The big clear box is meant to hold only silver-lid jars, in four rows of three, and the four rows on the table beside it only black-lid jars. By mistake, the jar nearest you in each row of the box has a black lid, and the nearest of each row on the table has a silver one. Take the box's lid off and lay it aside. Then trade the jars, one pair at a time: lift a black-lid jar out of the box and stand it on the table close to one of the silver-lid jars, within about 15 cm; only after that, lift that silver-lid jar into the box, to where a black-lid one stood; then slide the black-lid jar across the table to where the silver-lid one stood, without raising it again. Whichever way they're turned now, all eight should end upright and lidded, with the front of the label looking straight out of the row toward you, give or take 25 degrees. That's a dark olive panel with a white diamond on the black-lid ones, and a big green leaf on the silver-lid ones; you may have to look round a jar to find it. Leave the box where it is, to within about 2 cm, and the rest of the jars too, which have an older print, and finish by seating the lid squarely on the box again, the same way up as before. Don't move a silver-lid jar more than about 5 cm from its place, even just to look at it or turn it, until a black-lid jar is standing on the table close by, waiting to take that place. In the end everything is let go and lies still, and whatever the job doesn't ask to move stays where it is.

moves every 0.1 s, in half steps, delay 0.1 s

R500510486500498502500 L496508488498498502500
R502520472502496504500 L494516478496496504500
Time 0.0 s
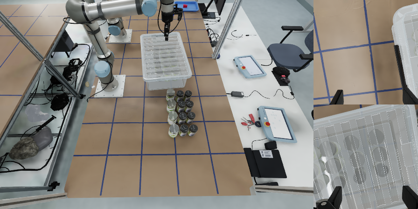C560 R518653478504600498486499401088 L516665598501600501490501401087

R503548432502490508500 L483542444496488504500
R505574398504484508500 L475566414498482502500
R509600360504480508500 L467588384498476502500
R508620334502476504500 L461604364500472500500
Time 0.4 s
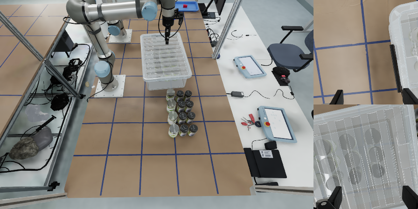C560 R519658471501600499489499401088 L514669592500600500494500400087

R508628320502474502500 L461602366500474500500
R508634314500472500500 L463594376500476500500
R506622328500474500500 L469574402500480500500
R506610344500476500500 L477558426500484500500
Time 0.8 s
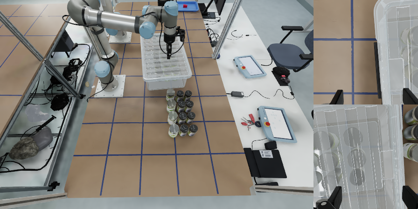C560 R520673450500600500500500400088 L510681577500600500505500400087

R505588380500482500500 L486538452500490500500
R503566410500486500500 L492522472
R501542442500492500500 L496512484
R500526466 L498506492
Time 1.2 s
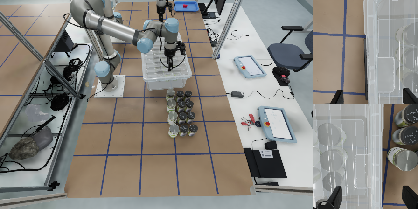C560 R521684434500600500508500400088 L508686570500600500510500400087

R500514482 L498504496
R500508492
R500504496
hold
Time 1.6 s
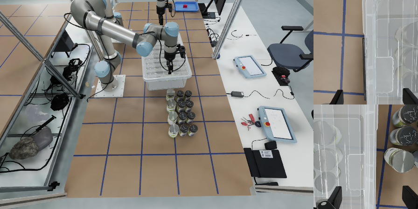C560 R521686431500600500510500400088 L507687569500600500510500401087

hold
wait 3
R498514498500500500460 L498512500500500500460
R498528496500500500460 L494526498500500500460
R496562496500500500460 L494560496500500500460
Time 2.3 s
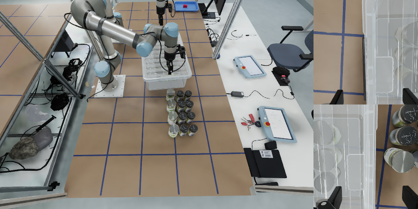C560 R521687431500600500510500400088 L507687569500600500510500401087

R496590496 L494588496
R496598496500498500471 L496594496500500500465
R498596498500498500485 L496592498500500500480
R498578498 L498576498500500500495
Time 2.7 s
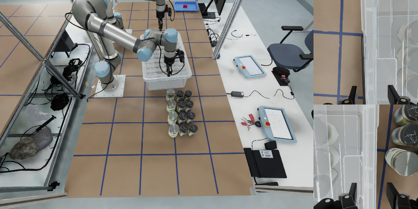C560 R521696430500600500510500401048 L507696569500600500510500401048

R498562500 L498560500
R500540500 L498540500
R500524500 L500524500
R500512500500500500460 L500512500500500500460
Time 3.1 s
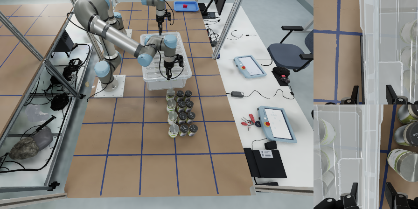C560 R520704430500600500511500401044 L506704569500600500510500401044

R500506500500500500460 L500506500500500500460
R500502500500500500460 L500502500500500500460
hold
R500498500500500500471 L500498500500500500465
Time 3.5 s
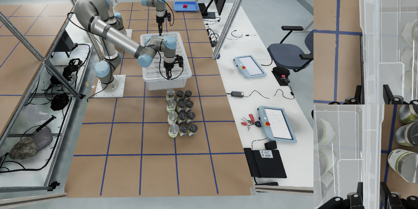C560 R520705430500600500511500401027 L506705569500600500510500401030

R500496502500500500476 L500496498500500500475
R500484502500500500477 L500484498500500500476
R500470502500500500477 L500472498500500500476
R500444502 L500446498
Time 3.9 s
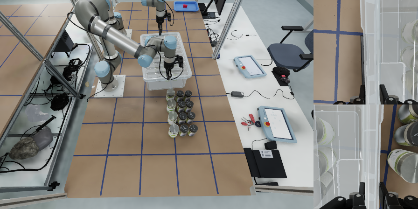C560 R520705430500600500511500401024 L506705569500600500510501401024

R502422500 L500422498
R502422502 L502422498
R500430502 L500428498
R500448502 L502448498
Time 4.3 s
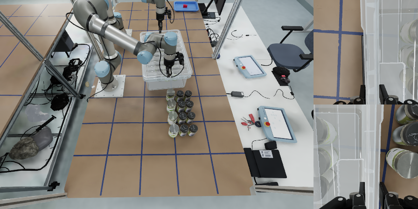C560 R520698430500600500511500401023 L506698569499600501510501401023

R500466502 L500464498
R500478502 L502478498
R500486502 L502486498
R502490502 L502490498
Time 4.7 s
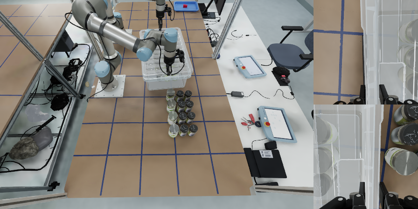C560 R520694430500600500511500401023 L506694569499600501510501401023

R502492502 L502492498
R502494502 L502492498
R502494502 L502492498
R500494502 L502492498
R500496502 L502492498
R500496502 L500492498
R500496502 L502492498
R500496502 L502494498
R500496502 L502494498
R500496502 L502494498
R500496502 L500494498
L500494498
L500494498
L500496498
L500496498
L502496498
L502496498
L502496498
L502496498
L500496498
L500496498
R500498518 L500498514
R498498534 L498498530
R497498580 L497498576
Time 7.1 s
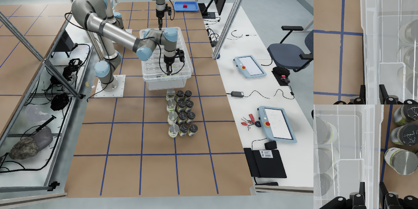C560 R520693430500600500511500401023 L506693569500600501510501401023

R495498622 L495498618
R492498666 L494498662
R490496700 L490498696
R488496720 L488500716
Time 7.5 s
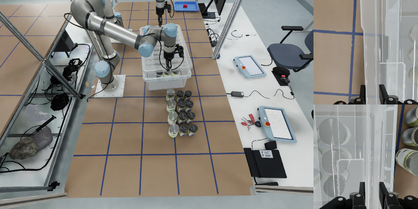C560 R520693443500600500511500401023 L506693582500600501510501401023

R488496732 L488500728
R488498738 L486500734
R488498740 L486500736
R486498742 L486500736
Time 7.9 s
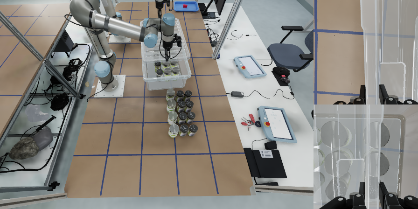C560 R519693470500600500511500401023 L505693609500600501510501401023

R486498742 L484500738
R486498742 L484500738
R486498742 L484500738
R486498742 L484500738
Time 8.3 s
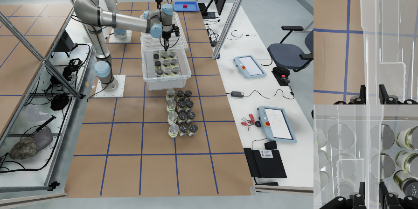C560 R518693499500600500511500401023 L504693638500600501510501401023

R488498744 L486500738
R488498744 L486500740
R486498744 L486500740
R486498744 L486500740
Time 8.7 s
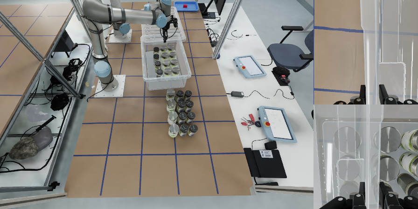C560 R516693528500600499511499401023 L502693667500600501510501401023

R486498744 L488502740
R486500744 L488502740
R486500744 L488502740
R486504736 L488506732
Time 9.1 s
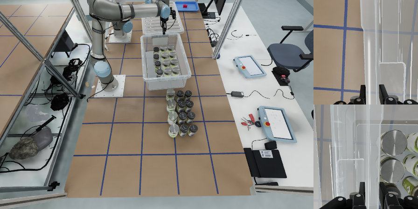C560 R515693557500600499511499401023 L501693696500600501510501401023

R486510728 L486512724
R488548696 L488550692
R490586668 L490588662
R491628624 L493630618
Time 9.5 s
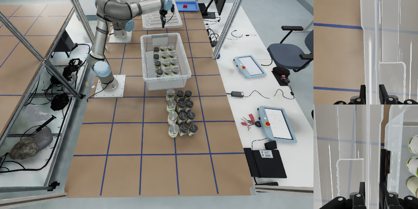C560 R514695584500600499511499401023 L500695723500600501510501401023

R493658588 L495660584
R497678556 L496678550
R496688532 L496692528
R498688518 L496690512
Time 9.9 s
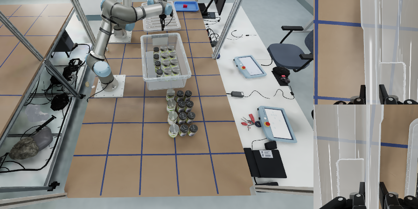C560 R513712596500600499511499401023 L500712735500600501510501401023

R498682510 L496684504
R498654504 L498656500
R498628502 L498628498
R498594502 L498596496
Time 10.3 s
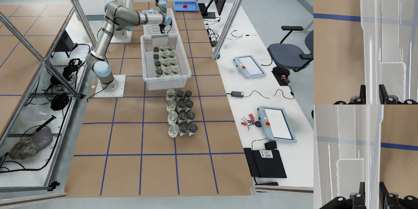C560 R513734598500600499511499401023 L499734736500600501510501401023

R498570502 L498572496
R498546502 L498548496
R500528502 L498530496
R500514502 L498518498
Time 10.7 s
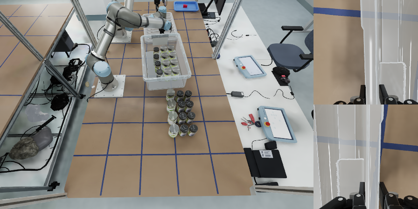C560 R513743598500600499511499401023 L499743736500600501510501401023

R500508502 L498510498
R500504502 L498506498
L498504498
L498504498
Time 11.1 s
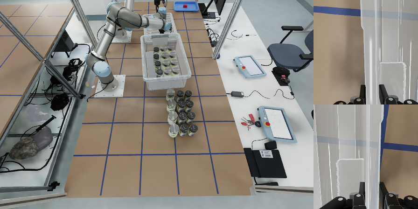C560 R513744598500600499511499401023 L499744736500600501510501401023

L498504496
L498504496
L498504496
L498502498
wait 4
R500500502502500500521 L500502498498500500521
R500500502502500500521 L500502498498500500521
R500498502502500500521 L500500498498500500521
R500496502502500500521 L500500498498500500521
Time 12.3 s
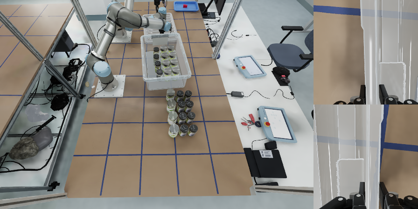C560 R513744598500600500511500401027 L499744736500600500510500401023

R502494500500500500513 L500498500498500500520
R502494500 L500496500498500500505
R502478500 L498478500
R502466500 L498462502
